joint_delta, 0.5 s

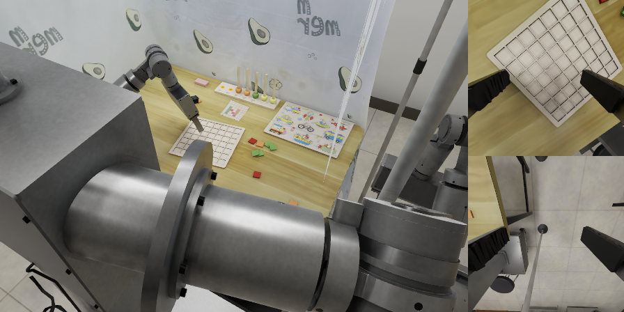R joints 132 -47 -86 -102 38 143 16, 422 -525 160, 4 2 -100, 0 -100 -2, 96. L joints 47 96 -71 -75 -9 103 -8, 551 191 70, 19 -26 -95, -52 -85 13, 96. Camera -205 -416 890, 60 35 -72, 50 -87 -1

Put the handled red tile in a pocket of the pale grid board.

L467576668692364250696501
